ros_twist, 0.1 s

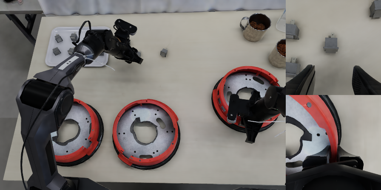R 245 -261 56, 2 11 -99, -98 21 0, 11. L 483 130 84, 37 -24 -90, -53 -85 1, 45. Camera 0 1 853, 38 8 -92, 6 -100 -7

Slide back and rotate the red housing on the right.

right_twist: {linear: {x: -0.001, y: -0.029, z: 0.005}, angular: {x: 0.00, y: -0.05, z: 0.28}}
right_gripper: {position: 0.007}
left_twist: {linear: {x: 0.000, y: 0.000, z: 0.000}, angular: {x: 0.00, y: 0.00, z: 0.00}}
left_gripper: {position: 0.044}
